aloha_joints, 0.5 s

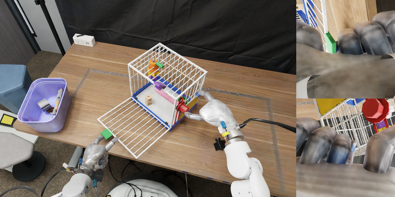R joints -76 -30 -1 -129 -26 -10 13, 515 -126 215, 31 76 -57, -93 36 -3, 82, tips -56 -124 218, -63 -224 219, -19 -163 137, 1 -168 131, 22 -172 125. L joints 103 19 9 -134 -25 20 34, 368 186 69, 71 -67 -22, 34 60 -72, 88, tips -53 117 214, -58 225 215, -11 152 137, 10 155 132, 31 158 127. Camera 35 -43 880, 58 12 -80, 21 -98 0
[1.803, 0.336, 0.157, -2.336, -0.436, 0.353, 0.600, 0.91, -0.053, 0.117, 0.214, -0.058, 0.225, 0.215, -0.011, 0.152, 0.137, 0.010, 0.155, 0.132, 0.031, 0.158, 0.127, -1.333, -0.517, -0.014, -2.248, -0.461, -0.182, 0.230, 0.86, -0.056, -0.124, 0.218, -0.063, -0.224, 0.219, -0.019, -0.163, 0.137, 0.001, -0.168, 0.131, 0.022, -0.172, 0.125]

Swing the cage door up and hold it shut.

[1.830, 0.363, 0.078, -2.533, -0.494, 0.411, 0.591, 0.71, -0.050, 0.125, 0.216, -0.053, 0.215, 0.218, -0.011, 0.152, 0.137, 0.010, 0.155, 0.132, 0.031, 0.158, 0.127, -1.205, -0.605, -0.048, -2.280, -0.577, -0.147, 0.247, 0.82, -0.055, -0.126, 0.219, -0.063, -0.224, 0.219, -0.019, -0.163, 0.137, 0.001, -0.168, 0.131, 0.022, -0.172, 0.125]
